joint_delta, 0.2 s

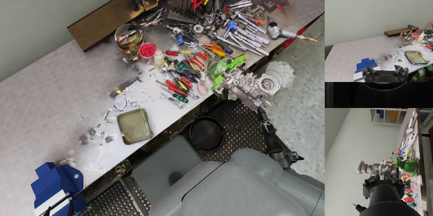R joints -2 -77 -121 134 141 7 -74, 110 -474 290, 92 -37 9, 2 -17 -98, 18. L joints 134 -49 -113 -124 -53 35 49, 295 443 242, 75 -32 -57, -38 -92 1, 89. Camera 184 6 1103, 22 -16 -96, -59 -80 0

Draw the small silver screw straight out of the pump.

R446501512521540427509499
